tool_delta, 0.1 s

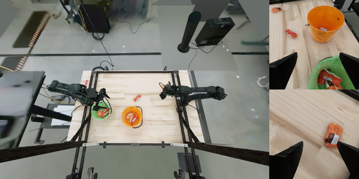R 275 954 385, -28 83 48, 82 -4 56, 65. L -231 819 231, 68 71 -17, -23 -1 -97, 79. Camera 1044, -1 92 39, 100 1 0

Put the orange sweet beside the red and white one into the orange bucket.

R486530497489505520501 L500500500500500500501
